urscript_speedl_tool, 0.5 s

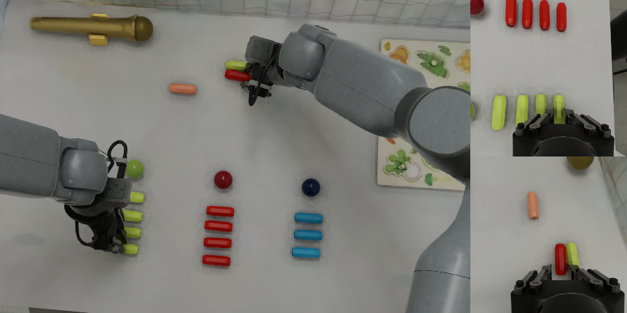R 19 1316 471, -33 92 20, 20 -14 97, 26. L -206 1315 142, 15 95 -28, -9 -27 -96, 18. Camera 1331, 0 97 23, 100 0 0

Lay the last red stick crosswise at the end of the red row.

speedl(in_tool([0.010, 0.002, -0.021, 0.00, 0.00, 0.00]), a=5) # right
rq_move(255) # right
speedl(in_tool([0.005, 0.001, -0.022, 0.00, -0.02, -0.01]), a=5) # left
rq_move(161) # left
